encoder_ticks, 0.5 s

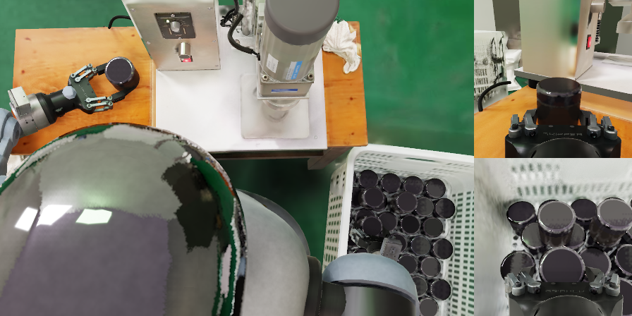R joints -84 68 29 48 19 8 -14, 160 -434 97, 53 1 -85, 1 -100 0, 79. L joints 92 -55 -43 -91 -26 -16 54, 346 260 480, 64 -72 -28, -75 -66 0, 62. Camera 63 -55 1461, 15 3 -99, 20 -98 0
1096,2816,2378,2590,2268,2141,1884,79,3094,1420,1562,1010,1748,1869,2663,62

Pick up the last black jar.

1042,2808,2392,2657,2278,2122,1891,81,3111,1427,1544,981,1738,1888,2663,44
